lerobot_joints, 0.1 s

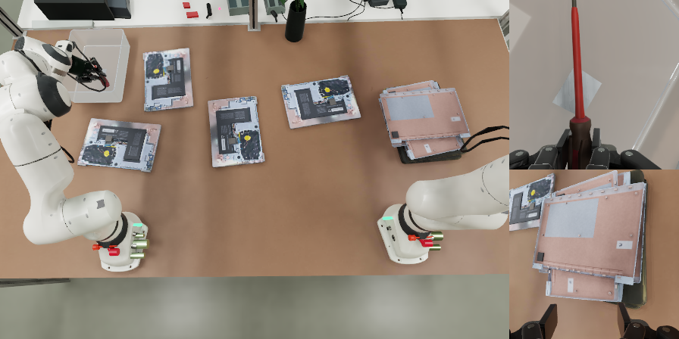R joints -15 3 -48 -119 26 95 -79, 300 -865 288, 19 53 -82, 19 -84 -50, 62. L joints 15 48 5 -89 -40 137 18, 704 710 33, 22 -37 -90, 49 -76 43, 25. Camera -151 20 1221, 31 0 -95, -3 -100 -1
{"right_j1.pos": -14.8, "right_j2.pos": 3.0, "right_j3.pos": -48.1, "right_j4.pos": -119.4, "right_j5.pos": 26.1, "right_j6.pos": 95.5, "right_j7.pos": -79.4, "right_grip.pos": 71, "left_j1.pos": 15.5, "left_j2.pos": 48.2, "left_j3.pos": 4.7, "left_j4.pos": -89.4, "left_j5.pos": -40.4, "left_j6.pos": 136.7, "left_j7.pos": 17.8, "left_grip.pos": 29}

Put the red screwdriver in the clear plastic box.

{"right_j1.pos": -14.9, "right_j2.pos": 3.0, "right_j3.pos": -48.1, "right_j4.pos": -119.4, "right_j5.pos": 26.1, "right_j6.pos": 95.5, "right_j7.pos": -79.4, "right_grip.pos": 70, "left_j1.pos": 15.7, "left_j2.pos": 49.1, "left_j3.pos": 4.2, "left_j4.pos": -88.5, "left_j5.pos": -40.7, "left_j6.pos": 136.7, "left_j7.pos": 18.0, "left_grip.pos": 0}
